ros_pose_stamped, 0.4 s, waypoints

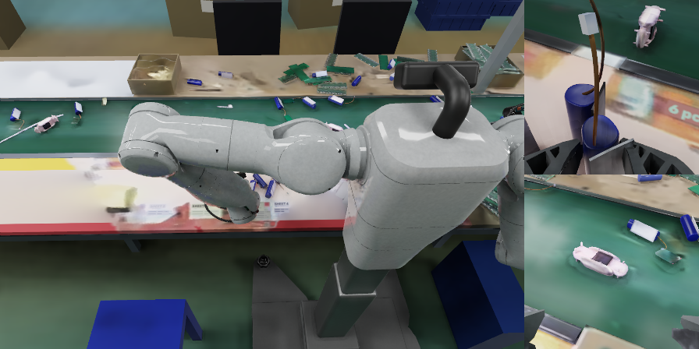R 365 -416 148, 77 28 -57, 36 -93 2, 79. L 268 435 48, 77 36 -52, 44 -90 2, 21. Camera -407 294 886, 63 -1 -78, -1 -100 0
right_pose: {position: {x: 0.3654, y: -0.4161, z: 0.1481}, orientation: {x: -0.870, y: -0.168, z: -0.457, w: 0.075}}
right_gripper: {position: 0.0788}
left_pose: {position: {x: 0.2683, y: 0.4349, z: 0.0481}, orientation: {x: -0.849, y: -0.200, z: -0.479, w: 0.099}}
left_gripper: {position: 0.0212}

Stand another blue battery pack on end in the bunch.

left_pose: {position: {x: 0.2694, y: 0.4344, z: 0.0482}, orientation: {x: -0.848, y: -0.201, z: -0.480, w: 0.100}}
left_gripper: {position: 0.0362}
